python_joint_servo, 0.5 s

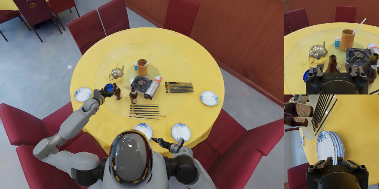R joints -110 49 25 118 102 -31 5, 268 -112 68, 50 70 -51, -30 -41 -86, 13. L joints 36 -29 11 -107 -76 33 -20, 631 209 264, 81 -30 -50, -34 -94 1, 61. Camera -95 -38 1352, 52 0 -86, -2 -100 -1
right.servo_j([-1.919, 0.859, 0.443, 2.063, 1.787, -0.533, 0.081])
right.gripper.move(0.013)
left.servo_j([0.623, -0.510, 0.184, -1.872, -1.319, 0.568, -0.348])
left.gripper.move(0.061)

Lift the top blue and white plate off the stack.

right.servo_j([-1.845, 0.767, 0.316, 2.044, 1.828, -0.428, 0.078])
right.gripper.move(0.012)
left.gripper.move(0.060)
